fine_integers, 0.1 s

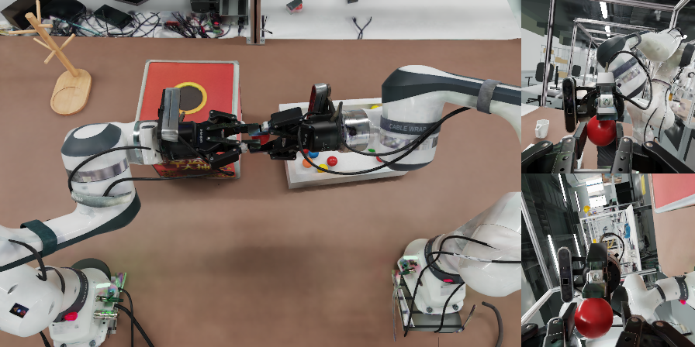R 228 1 475, -4 100 1, -17 0 -98, 50. L 236 0 477, 0 -100 1, -98 0 18, 34. Camera -73 23 1027, 38 -5 -92, -9 -100 2
22797,69,47550,-15595,1072,1666,5017,23573,-24,47705,12835,-10689,10821,3392

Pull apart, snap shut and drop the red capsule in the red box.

23269,-432,47811,-15533,1118,1578,4962,23513,335,47694,12849,-10725,10866,41
